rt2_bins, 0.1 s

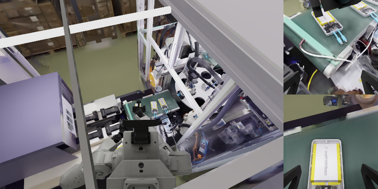R 606 29 247, 74 3 -67, 5 -100 1, 89. L 388 124 267, 77 -38 -51, -44 -90 0, 89. Camera -107 -3 1599, 54 0 -84, 1 -100 0

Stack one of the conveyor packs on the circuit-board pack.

0 130 120 132 128 127 126 0 138 125 127 129 127 136 1
